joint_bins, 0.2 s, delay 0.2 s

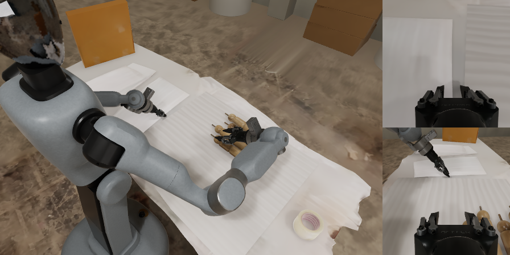R joints -29 41 -8 62 24 6 -84, 499 -252 167, 5 83 -56, 100 -6 0, 55. L joints 51 -56 16 -97 -78 31 -56, 521 161 14, 59 2 -81, 3 -100 0, 35. Camera -172 -649 1077, 50 43 -75, 65 -76 -1

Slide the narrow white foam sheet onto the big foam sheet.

128 128 128 128 128 128 128 139 128 129 128 128 128 128 129 0
